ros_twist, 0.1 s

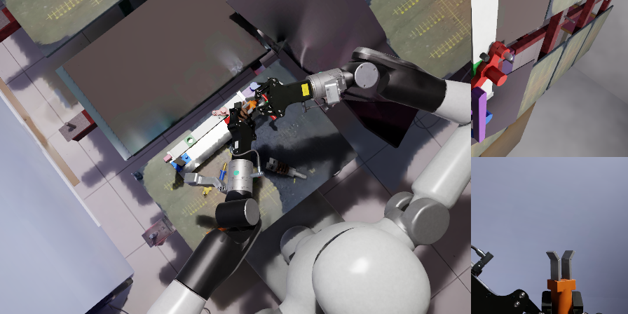R 450 -85 433, 39 92 10, 85 -40 34, 16. L 462 -67 350, 71 -64 -31, 58 27 77, 38. Camera 329 67 1302, 6 -5 -100, -63 -77 0

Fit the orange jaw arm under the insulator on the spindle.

right_twist: {linear: {x: -0.003, y: -0.025, z: 0.006}, angular: {x: 0.60, y: -0.11, z: -0.08}}
right_gripper: {position: 0.000}
left_twist: {linear: {x: 0.000, y: 0.000, z: 0.000}, angular: {x: 0.00, y: 0.00, z: 0.00}}
left_gripper: {position: 0.000}
